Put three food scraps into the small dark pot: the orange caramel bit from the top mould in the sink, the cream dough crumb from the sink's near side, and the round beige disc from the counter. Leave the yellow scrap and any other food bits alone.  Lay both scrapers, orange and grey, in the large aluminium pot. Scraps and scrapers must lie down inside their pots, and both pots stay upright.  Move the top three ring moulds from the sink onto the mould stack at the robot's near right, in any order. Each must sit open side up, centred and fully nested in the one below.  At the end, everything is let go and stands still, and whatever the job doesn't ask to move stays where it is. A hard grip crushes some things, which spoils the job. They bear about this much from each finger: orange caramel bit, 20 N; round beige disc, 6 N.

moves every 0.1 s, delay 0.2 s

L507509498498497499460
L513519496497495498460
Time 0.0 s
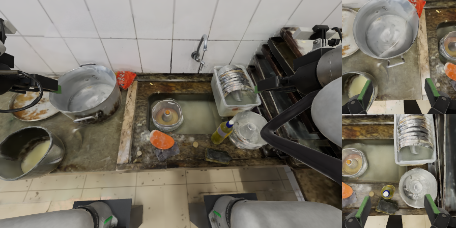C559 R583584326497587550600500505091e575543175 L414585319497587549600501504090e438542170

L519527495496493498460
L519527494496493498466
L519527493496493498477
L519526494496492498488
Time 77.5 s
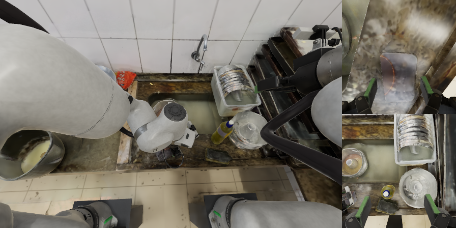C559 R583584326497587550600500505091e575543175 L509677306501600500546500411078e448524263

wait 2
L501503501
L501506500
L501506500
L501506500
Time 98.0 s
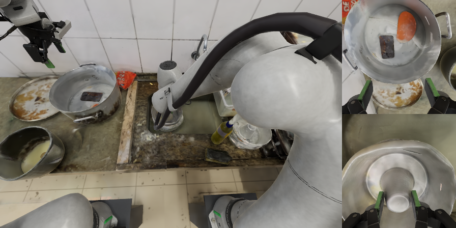C559 R504679363501600500600499504051e554538289 L392602371499600500495500400090e424520256

R507445495
R520449491
R529452487
R536457485
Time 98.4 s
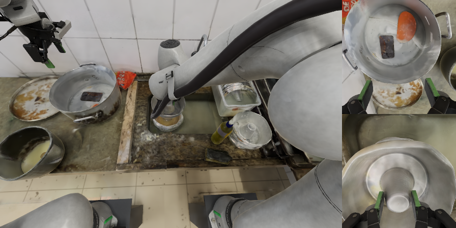C559 R507656363501600500600499504051e558528276 L392602371499600500495500400090e424520256

R536458485
R536459485
R537459485
R535460485
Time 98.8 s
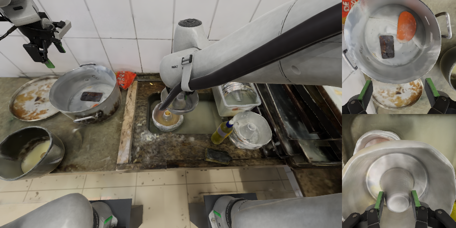C559 R521638358501600500600499504051e564520260 L392602371499600500495500400090e424520256

R534460485
R537465485
R539469485500499501490
R536480486
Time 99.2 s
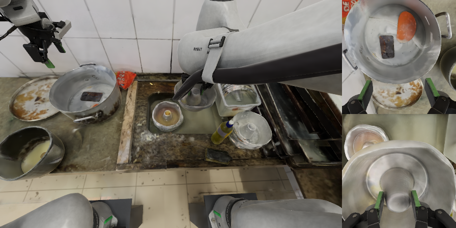C559 R536621352501600500600499504051e567516244 L392602371499600500495500400090e424520256

R532487487
R528491488
R530493488
R532495487
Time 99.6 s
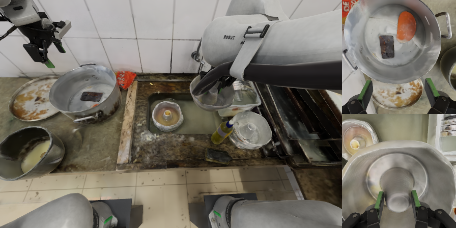C559 R551613347501600500600499504051e570516232 L392602371499600500495500400090e424520256

R532498487
R532499488
R532498488
R532499487
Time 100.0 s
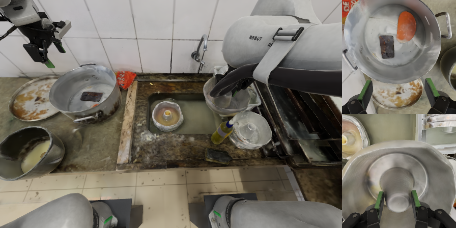C559 R565612342500600500600500504051e571516226 L392602371499600500495500400090e424520256

R532499487
R532499487
R532499488
R531499488
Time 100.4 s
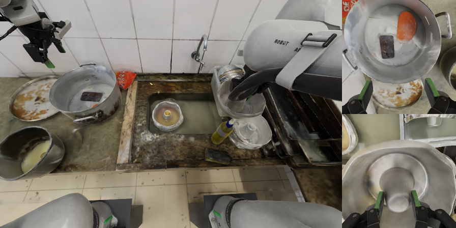C559 R578612337500600500600500504051e572517221 L392602371499600500495500400090e424520256

R532500488
R532500488
R530505488
R529511488
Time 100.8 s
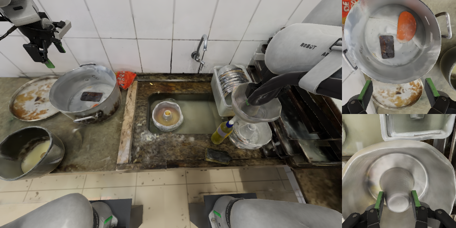C559 R592612333500600500600500504051e572518217 L392602371499600500495500400090e424520256

R528514490
R521521493
R514528495
R511532496
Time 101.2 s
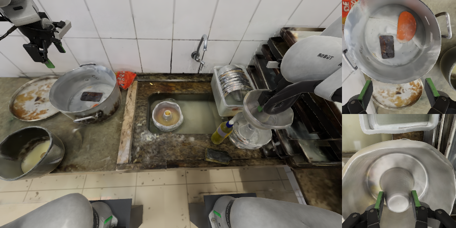C559 R604616328500600500600500504051e573518217 L392602371499600500495500400090e424520256

R508532498
R503532500
R499531501
R500530501
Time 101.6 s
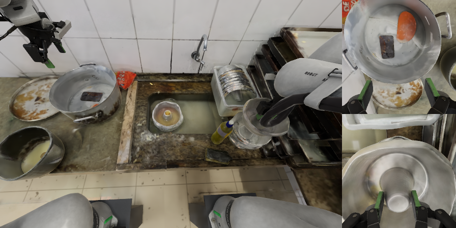C559 R608630326500600500600500504051e574517221 L392602371499600500495500400090e424520256

R500526501
R500521500
R499517501
R499513500
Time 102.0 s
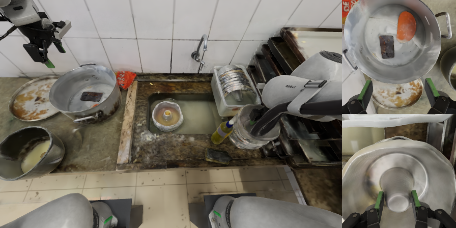C559 R608642326501600500600499504051e576516229 L392602371499600500495500400090e424520256

R499512500
R499510501
R499508501
R499508500
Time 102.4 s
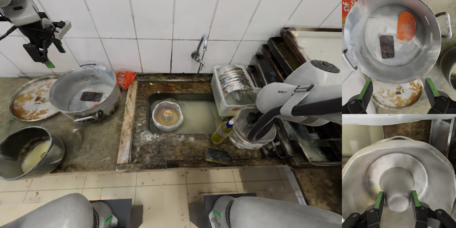C559 R608648326501600500600499504051e577516234 L392602371499600500495500400090e424520256

R499505500
R499504501
R499505501
R499508500
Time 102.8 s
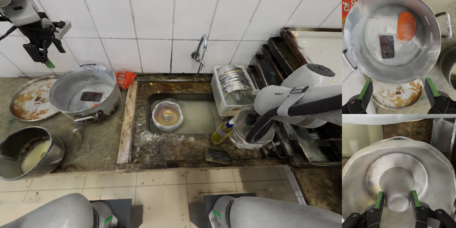C559 R608651326501600500600499504051e577516236 L392602371499600500495500400090e424520256

R499506500
R499502500
hold
hold
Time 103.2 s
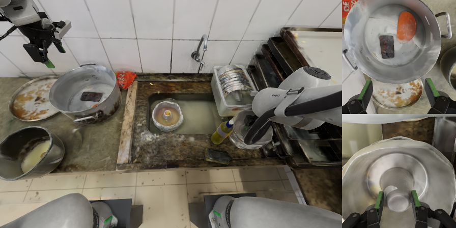C559 R608653326501600500600499504051e578516238 L392602371499600500495500400090e424520256

R498499501
hold
hold
hold
R500499500500500501514
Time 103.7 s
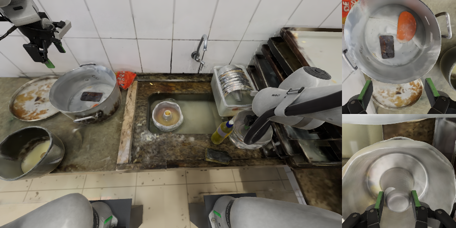C559 R608653327500600500600500505051e578516238 L392602371499600500495500400090e424520256

R500499500500500501514
R500493500500500501514
R500488499500500500506
R498477500
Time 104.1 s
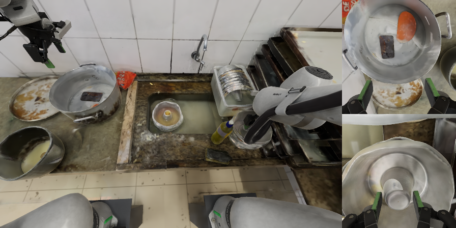C559 R608652327500600500600500505061e578516237 L392602371499600500495500400090e424520256

R497470500
R489461503
R483457504
R474458507
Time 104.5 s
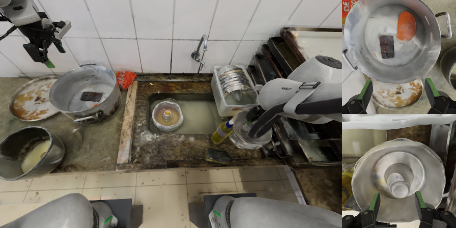C559 R606642327499600501600501505064e576516229 L392602371499600500495500400090e424520256

R471462509499501500500
R482480506
R496495502
R504504498
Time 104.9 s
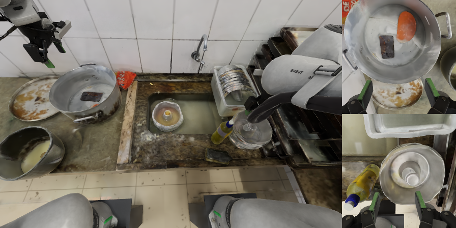C559 R596625331500600501600500505064e574517220 L392602371499600500495500400090e424520256

R502502500
hold
hold
R490506504
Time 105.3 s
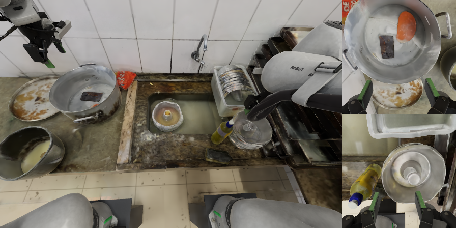C559 R596625331499600500600501504064e574517221 L392602371499600500495500400090e424520256

R479511507
R470516511
R470515511
R470514511
R469514511
